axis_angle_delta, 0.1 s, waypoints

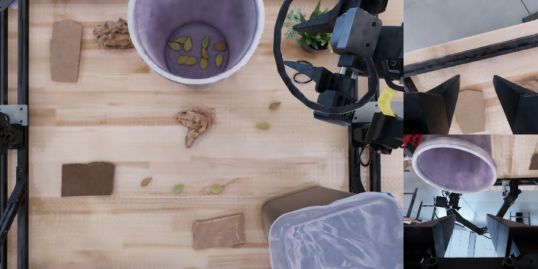R 113 -157 426, 26 70 -66, -96 25 -12, 43. L 352 285 74, -1 -3 -100, -23 -97 3, 43. Camera -12 -25 856, 2 -1 -100, -1 -100 1

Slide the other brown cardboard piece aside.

right position: 0.0 0.0 0.0; rotation: -0.55 0.22 0.80 0.8; gripper: 4.3
left position: -0.7 2.0 -2.3; rotation: 0.32 0.67 0.66 6.5; gripper: 4.4
